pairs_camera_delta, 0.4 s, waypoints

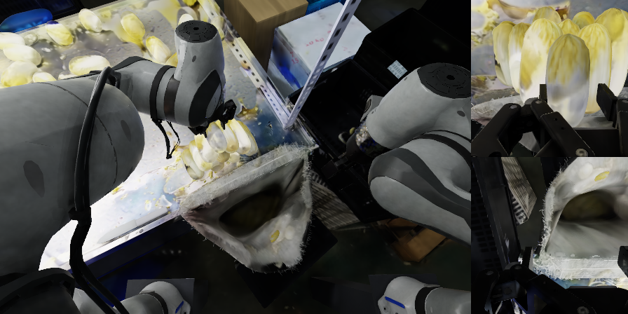R 274 27 629, 0 38 93, -89 42 -17, 88. L -64 -80 719, 0 38 92, 89 -41 17, 55. Camera 830, 0 -38 -92

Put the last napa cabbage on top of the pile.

R: rotation rx=+0.1 ry=+0.0 rz=-0.1 grip=-1 | L: position x=-1 y=-35 z=-86 rotation rx=-0.4 ry=+0.0 rz=+0.0 grip=+33
